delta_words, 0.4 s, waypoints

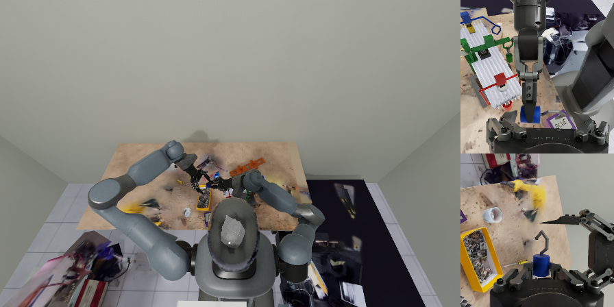R -151 968 537, -82 52 24, -46 -85 27, 26. L -161 967 517, 48 84 -28, -36 -10 -93, 87. Camera 1254, -2 78 62, 100 3 0

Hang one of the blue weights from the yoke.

R up 1 near 1 tipaway 0 close 26 L left 13 up 21 away 7 tipaway 3 ccw 2 tipright 1 open 2
